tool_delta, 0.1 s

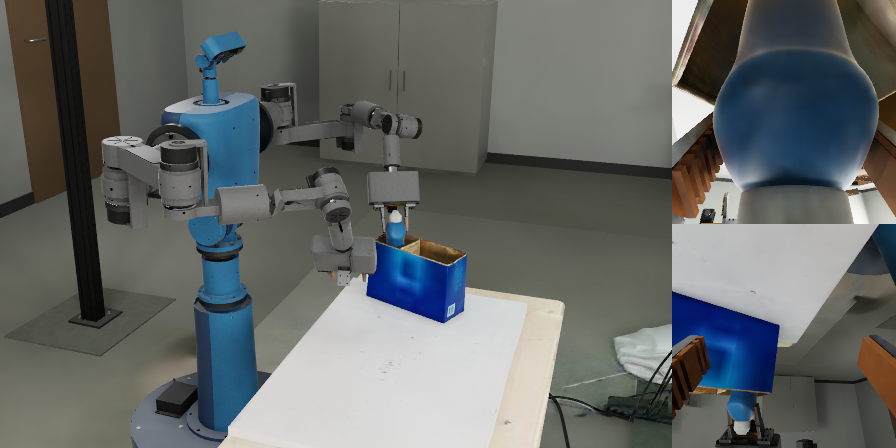R 29 718 1612, 9 77 64, -99 0 14, 68. L 159 707 1909, 4 85 -53, 100 0 7, 52. Camera 908, 0 34 94, 100 0 0

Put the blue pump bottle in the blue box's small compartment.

R500500500 L511500517500500501488
